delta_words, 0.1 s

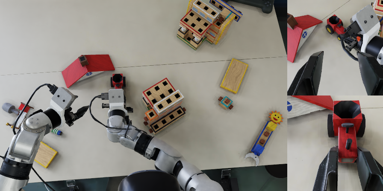R -90 918 307, -4 51 86, 100 0 5, 22. L -189 776 233, 51 63 59, 77 -2 -64, 44. Camera 950, 0 95 31, 100 0 0

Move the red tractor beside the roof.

R right 0 open 13 L right 0 tipaway 0 open 1
